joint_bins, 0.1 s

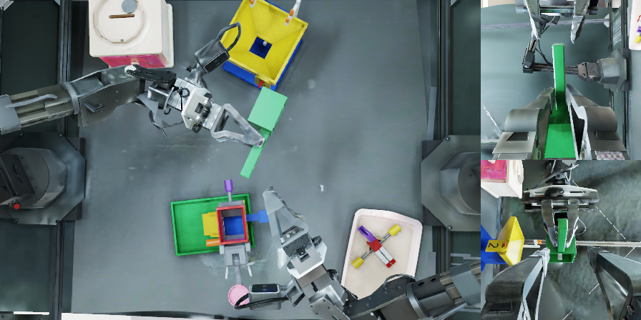R joints 33 10 19 -90 87 27, -22 -33 290, 81 59 -3, 0 6 100, 38. L joints 29 4 32 -117 60 46, 63 -11 284, -40 -92 4, 1 -5 -100, 11. Camera 6 -4 876, 5 3 -100, 1 -100 -3

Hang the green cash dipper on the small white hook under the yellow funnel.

128 128 128 128 128 128 159 128 128 128 128 128 128 0
